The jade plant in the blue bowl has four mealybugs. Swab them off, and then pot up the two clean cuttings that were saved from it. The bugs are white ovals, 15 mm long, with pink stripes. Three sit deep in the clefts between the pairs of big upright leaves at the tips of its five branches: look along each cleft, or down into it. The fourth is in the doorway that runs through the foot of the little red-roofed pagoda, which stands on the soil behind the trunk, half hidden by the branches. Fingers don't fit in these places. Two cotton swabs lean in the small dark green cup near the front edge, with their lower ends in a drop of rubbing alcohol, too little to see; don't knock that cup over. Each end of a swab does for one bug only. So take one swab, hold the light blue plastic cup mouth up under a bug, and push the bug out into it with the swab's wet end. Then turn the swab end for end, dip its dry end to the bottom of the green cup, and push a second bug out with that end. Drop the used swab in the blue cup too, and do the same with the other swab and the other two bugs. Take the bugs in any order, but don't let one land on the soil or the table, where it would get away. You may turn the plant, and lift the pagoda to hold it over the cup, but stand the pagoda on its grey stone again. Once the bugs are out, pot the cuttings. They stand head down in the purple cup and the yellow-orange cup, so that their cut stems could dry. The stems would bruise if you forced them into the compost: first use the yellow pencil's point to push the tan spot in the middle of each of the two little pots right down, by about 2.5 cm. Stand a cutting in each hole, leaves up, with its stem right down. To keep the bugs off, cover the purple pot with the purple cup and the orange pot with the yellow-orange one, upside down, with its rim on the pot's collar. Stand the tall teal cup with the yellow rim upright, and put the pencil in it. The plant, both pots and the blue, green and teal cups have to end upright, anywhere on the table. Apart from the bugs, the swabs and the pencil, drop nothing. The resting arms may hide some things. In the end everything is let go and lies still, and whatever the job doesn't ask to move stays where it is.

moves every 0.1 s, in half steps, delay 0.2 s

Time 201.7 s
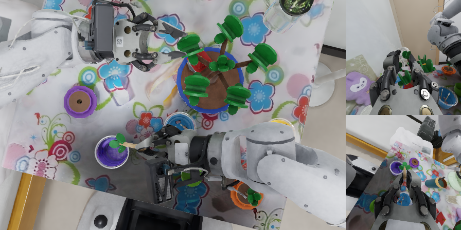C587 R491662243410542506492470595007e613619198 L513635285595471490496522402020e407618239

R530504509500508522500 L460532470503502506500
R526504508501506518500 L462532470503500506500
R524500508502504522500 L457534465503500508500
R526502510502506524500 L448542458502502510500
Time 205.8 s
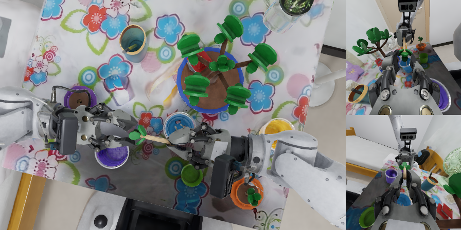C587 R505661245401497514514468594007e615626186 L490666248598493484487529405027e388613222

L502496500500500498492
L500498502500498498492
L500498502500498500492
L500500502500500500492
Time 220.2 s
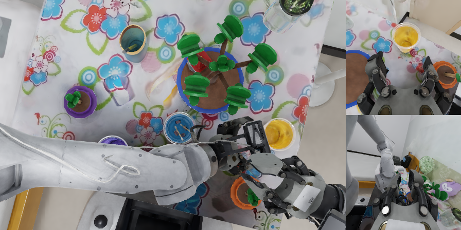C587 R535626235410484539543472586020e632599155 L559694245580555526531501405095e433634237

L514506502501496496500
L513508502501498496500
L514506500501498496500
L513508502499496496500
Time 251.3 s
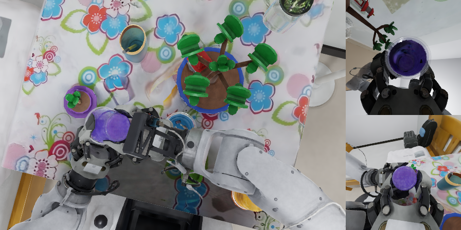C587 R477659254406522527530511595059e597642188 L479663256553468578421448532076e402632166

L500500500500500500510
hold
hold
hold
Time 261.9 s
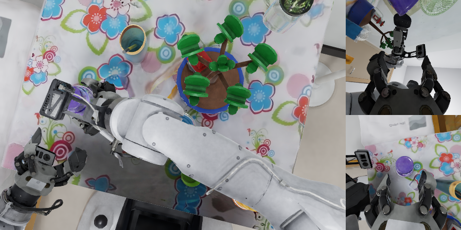C587 R458680268434570526536499593077e568636211 L454667248563486577432443545089e388613162

done
